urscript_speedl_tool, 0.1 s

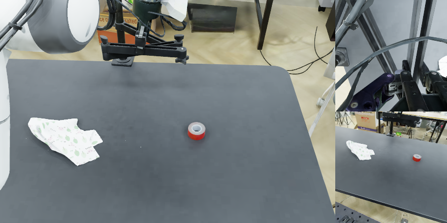R -76 574 827, -17 98 2, -12 0 -99, 19. Camera 794, 0 71 70, 100 0 0

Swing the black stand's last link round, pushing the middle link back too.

speedl(in_tool([-0.010, 0.005, 0.000, 0.01, 0.00, 0.08]), a=5)
rq_move(85)
